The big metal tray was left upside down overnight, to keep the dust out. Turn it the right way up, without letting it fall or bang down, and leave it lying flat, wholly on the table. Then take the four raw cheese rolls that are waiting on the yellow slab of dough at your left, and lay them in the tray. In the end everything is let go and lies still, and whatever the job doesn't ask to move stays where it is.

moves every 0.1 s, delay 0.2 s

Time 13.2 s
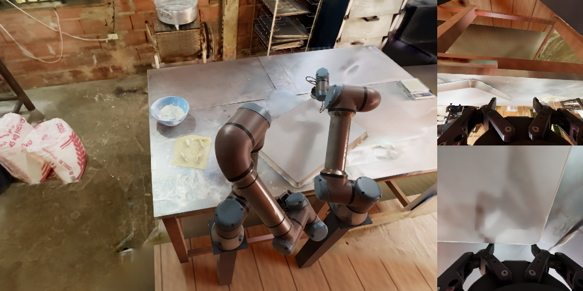C550 R682788599533590527436500577088 L573771404476553581404500471088

R479504502499497501500
R479503502499497501500
R479503501499497501500
R477503501500497500500
R475503501500496500500
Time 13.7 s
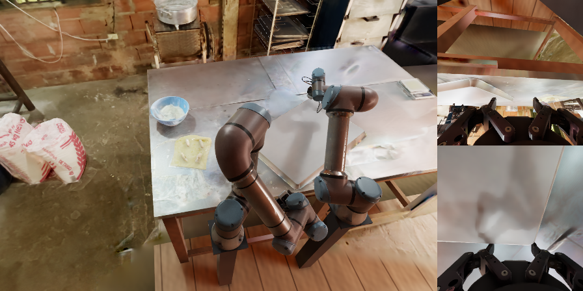C550 R675788599532591528434500575088 L573771404476553581404500471088

R474503501500496500500
R474503501500496500500
R474504500499496500500
R474504500499496500500
R479504500499497500500
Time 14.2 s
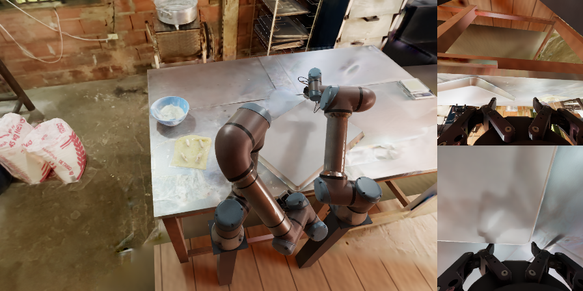C550 R668788600531590530431500572088 L573771404476553581404500471088

R480504500
R481503500499497500500
R482503500
R482503499
R483503499500498500500
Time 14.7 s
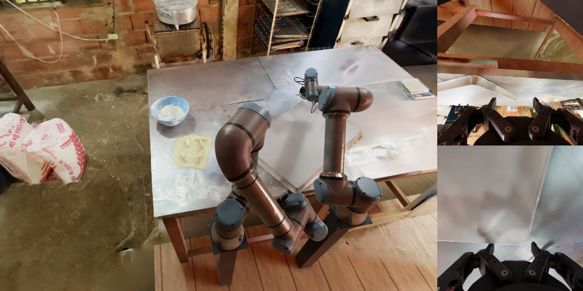C550 R662788600530591530429500570088 L573771404476553581404500471088

R484503499500498500500
R486503499
R487504499500498500500
R488504499
R489504499
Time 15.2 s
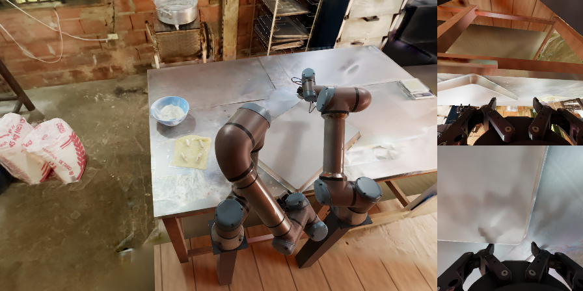C550 R658788600529590531428500569088 L573771404476553581404500471088

R490504499499498500500
R491504499
R491504499
R492504499
R492503499
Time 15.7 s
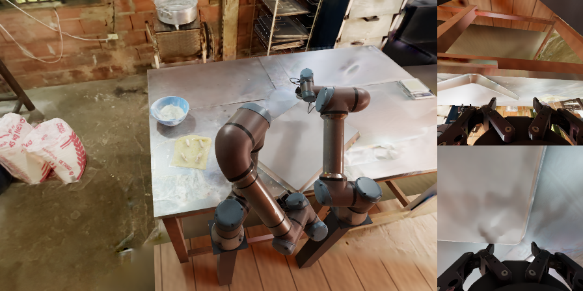C550 R655788600529590531427500568088 L573771404476553581404500471088

R493503499
R494503499500499500500
R494503499
R494503499
R494503499
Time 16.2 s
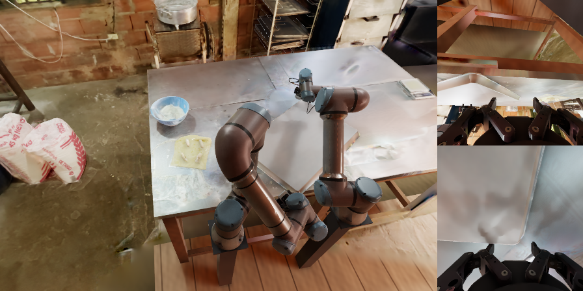C550 R653788600529590531426500567088 L573771404476553581404500471088

R494504499499499500500
R494504499
R495504499
R495503499
R495503499499499500500
